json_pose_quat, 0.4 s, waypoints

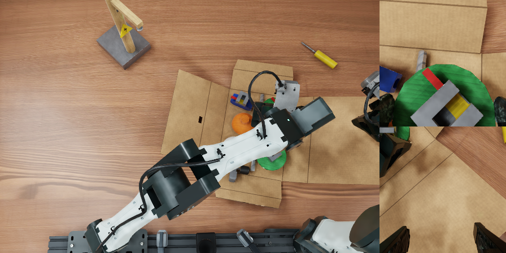R 279 -367 181, 36 30 -88, 63 -77 -1, 57. L 340 -194 63, 62 -6 -78, -12 -99 -2, 78. Camera 20 2 890, 32 4 -95, -1 -100 -5
{"right": {"position": [0.279, -0.367, 0.181], "rotation": [0.084, -0.914, -0.326, -0.226], "gripper": 0.057}, "left": {"position": [0.340, -0.194, 0.063], "rotation": [0.012, 0.941, -0.061, 0.332], "gripper": 0.078}}

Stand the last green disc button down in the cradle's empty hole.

{"right": {"rotation": [0.084, -0.914, -0.323, -0.232]}, "left": {"position": [0.341, -0.194, 0.052], "rotation": [0.009, 0.942, -0.062, 0.331], "gripper": 0.036}}
